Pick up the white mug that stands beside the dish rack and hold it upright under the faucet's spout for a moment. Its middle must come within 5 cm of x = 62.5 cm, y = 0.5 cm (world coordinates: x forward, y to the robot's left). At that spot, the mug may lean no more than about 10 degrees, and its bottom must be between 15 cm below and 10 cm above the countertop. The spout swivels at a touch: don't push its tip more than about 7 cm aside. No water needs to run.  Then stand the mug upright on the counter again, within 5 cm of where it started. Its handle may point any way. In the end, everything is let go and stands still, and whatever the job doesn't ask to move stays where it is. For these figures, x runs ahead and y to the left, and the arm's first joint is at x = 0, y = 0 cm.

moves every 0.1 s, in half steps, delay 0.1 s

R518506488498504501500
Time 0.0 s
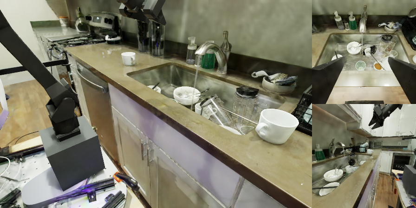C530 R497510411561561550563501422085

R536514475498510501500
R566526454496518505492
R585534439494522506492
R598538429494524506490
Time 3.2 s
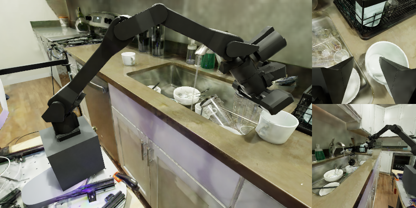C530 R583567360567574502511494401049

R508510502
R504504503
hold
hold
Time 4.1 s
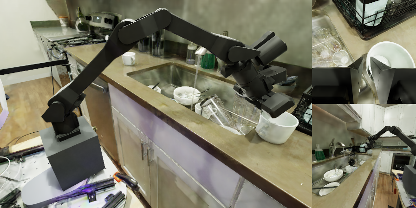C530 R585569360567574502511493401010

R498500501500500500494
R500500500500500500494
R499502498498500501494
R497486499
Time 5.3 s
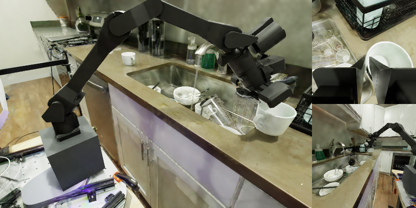C530 R581561360566575502511493401006

hold
R502496499
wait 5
R489498518500496500494
R478500538500492500494
R459502571500486500494
R447500594500480500494
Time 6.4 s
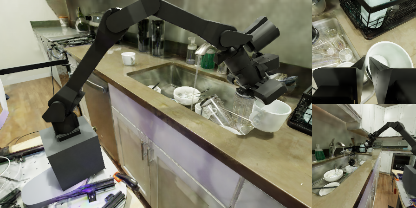C530 R578561365567574504514493401006

R439500608500478500494
R437500613500476500494
R436500611500476500494
R433502613500476500494
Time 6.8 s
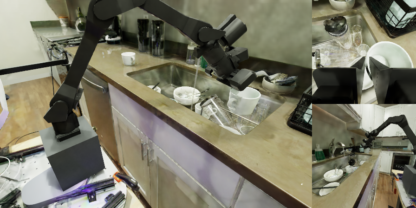C530 R566560387565574515529493405006

R433502610500476500494
R433504613500476500494
R434502612501476502494
R433502610501476502494
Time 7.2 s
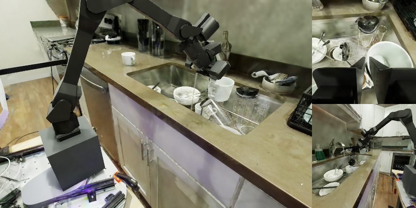C530 R553560410562574526545493411006

R437500613500476500494
R438502615500476500494
R450502620500476500494
R459504624500476500494
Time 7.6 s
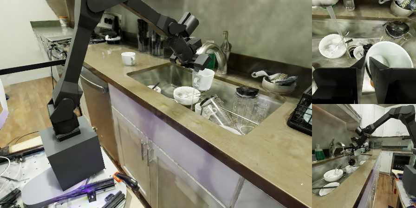C530 R541560433557574536560493420006

R481504623500478500494
R499506617500478500494
R514506586500484500494
R516504562500488500494
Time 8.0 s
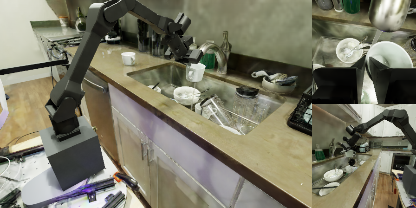C530 R538561457551574544571493430006

R513502527
R505500509
hold
hold
